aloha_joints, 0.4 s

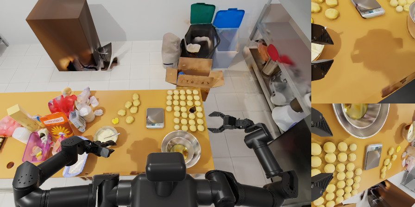R joints 24 -70 -25 -108 -25 2 64, 451 -327 210, 37 64 -67, 92 -16 36, 80. L joints -25 115 -52 -129 7 -10 -26, 322 321 130, 36 -38 -86, -80 35 -49, 34. Camera -104 22 1290, 55 1 -83, -2 -100 -2
[-0.435, 1.999, -0.908, -2.257, 0.114, -0.173, -0.458, 0.31, 0.417, -1.223, -0.436, -1.891, -0.432, 0.035, 1.121, 0.74]

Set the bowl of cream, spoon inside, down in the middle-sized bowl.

[-0.425, 2.010, -1.028, -1.926, 0.209, -0.412, -0.444, 0.32, 0.418, -1.223, -0.436, -1.891, -0.432, 0.035, 1.121, 0.73]
